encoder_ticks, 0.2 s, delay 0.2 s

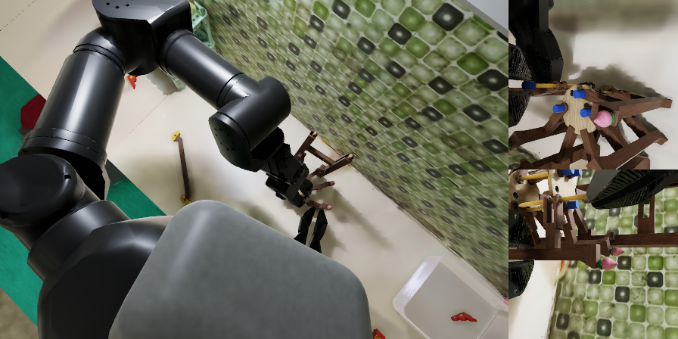R joints 143 -129 -60 -110 -25 -34 -73, 284 -93 78, 91 33 -25, 34 -94 1, 12. L joints 110 139 100 -132 -90 -65 -22, 273 -37 158, 8 -50 -86, 99 16 1, 9. Camera 160 37 851, 11 10 -99, 67 -74 0
3680,577,1366,800,1765,1658,1215,12,3297,3632,3188,547,1027,1307,1802,9

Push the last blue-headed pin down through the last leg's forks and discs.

3680,579,1366,799,1764,1662,1212,0,3242,3633,3217,536,1136,1290,1757,0
